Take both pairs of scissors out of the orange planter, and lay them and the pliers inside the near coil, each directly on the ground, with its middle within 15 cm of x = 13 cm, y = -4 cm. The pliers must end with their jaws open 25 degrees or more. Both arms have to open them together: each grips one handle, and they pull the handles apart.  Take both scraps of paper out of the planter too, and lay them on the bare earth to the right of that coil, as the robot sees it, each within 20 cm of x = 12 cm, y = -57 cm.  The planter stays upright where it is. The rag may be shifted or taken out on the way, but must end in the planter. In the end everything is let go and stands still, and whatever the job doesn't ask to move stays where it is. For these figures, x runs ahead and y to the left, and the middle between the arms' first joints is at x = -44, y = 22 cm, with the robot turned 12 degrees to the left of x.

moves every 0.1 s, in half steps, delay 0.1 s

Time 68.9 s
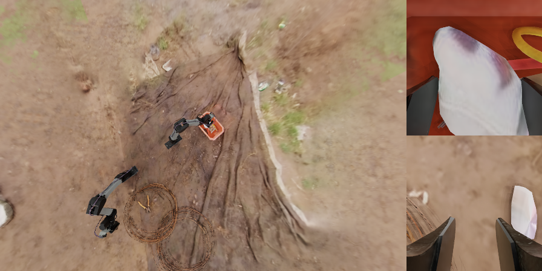C577 R267845073487538408401499514039 L518850365552579531564487425079

R508512506 L487538482495508503500
R508512506 L485536480495508503500
R508512506 L486534479495508503500
R506512505 L486532479495508503500
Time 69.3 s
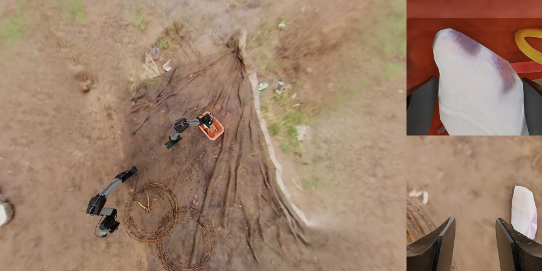C577 R268845073487538408401499514039 L518851366553579531564487425079

R505510504 L486534479495508503460
R502508504 L485534477495508503460
R500508503 L486532479495508503460
R500506503 L486532479495508503460
